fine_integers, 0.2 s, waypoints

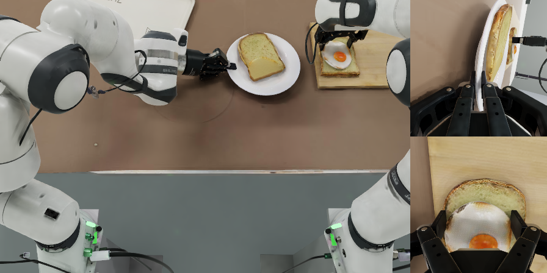R 541 -378 25, -1 -1 -100, 8 -100 1, 81. L 466 -57 28, 16 -88 -44, 8 -44 90, 10. Camera -211 16 1063, 40 1 -92, 0 -100 -1
54081,-37764,2529,31321,1195,-83,8129,46592,-5664,2846,20239,1895,1151,953

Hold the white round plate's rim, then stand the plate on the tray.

54477,-37670,2288,31370,1263,-49,5045,46351,-5578,2753,20459,1864,1081,10
